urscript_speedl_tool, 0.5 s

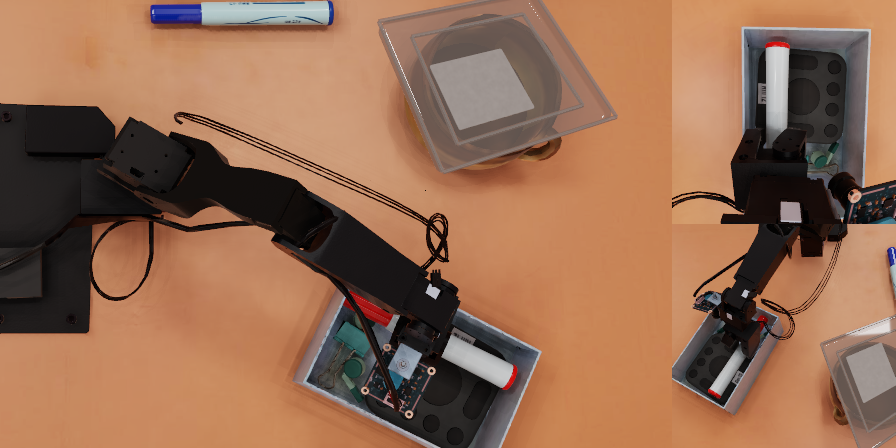R 196 668 8, 22 97 -13, -43 -3 -90, 17. Camera 704, 20 97 13, 98 -20 0

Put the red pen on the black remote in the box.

speedl(in_tool([-0.001, 0.003, 0.009, 0.01, -0.12, 0.00]), a=5)
rq_move(255)
